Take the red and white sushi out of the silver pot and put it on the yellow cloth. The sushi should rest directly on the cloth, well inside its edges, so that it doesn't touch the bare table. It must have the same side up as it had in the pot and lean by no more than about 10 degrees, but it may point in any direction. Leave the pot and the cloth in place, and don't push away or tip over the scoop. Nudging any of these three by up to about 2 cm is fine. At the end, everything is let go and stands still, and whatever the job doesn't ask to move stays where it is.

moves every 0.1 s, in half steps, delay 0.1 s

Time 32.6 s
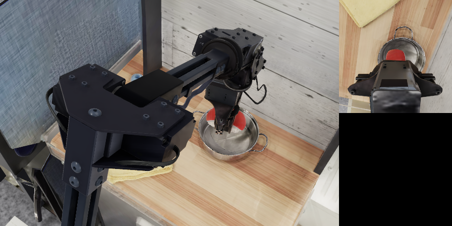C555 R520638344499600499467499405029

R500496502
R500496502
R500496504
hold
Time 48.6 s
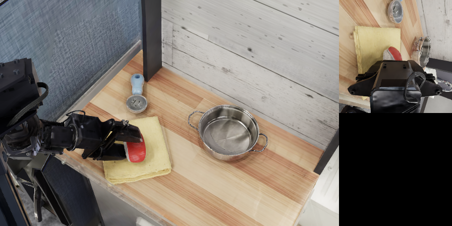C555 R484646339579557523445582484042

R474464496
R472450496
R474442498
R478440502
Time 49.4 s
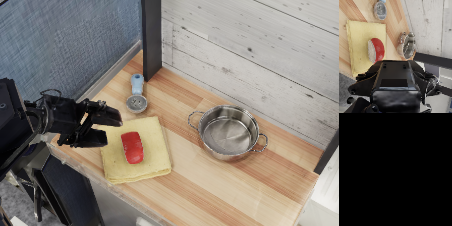C555 R478629336579557522446582481047

R494476505502500504508
R496488504
R496494504
R496494504
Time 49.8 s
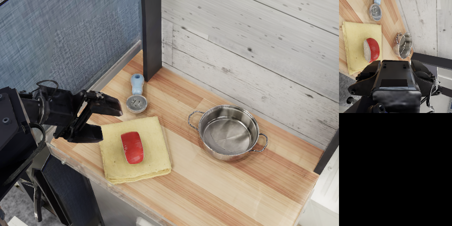C555 R478626336579557522446582482055

R496496504
R496496504
R496496504
R496496504
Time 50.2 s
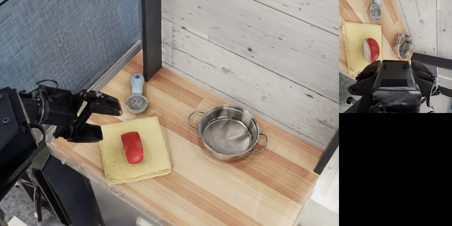C555 R478626336579557522446582482055

R496496502
R496494504
R496494504
R496496504
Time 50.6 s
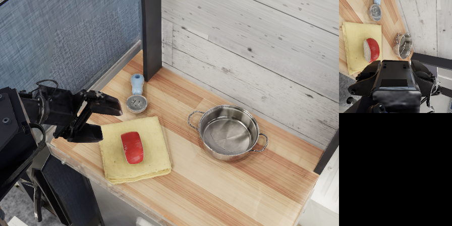C555 R478626336579557522446582482055

R498496502
R496496504
R496496504
R496494504
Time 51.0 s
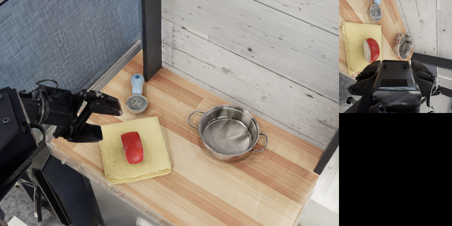C555 R478626336579557522446582482055

R496494504
R496494504
R496494504
R496496502
R496496504
R496494504
R496496504
R496496504
done
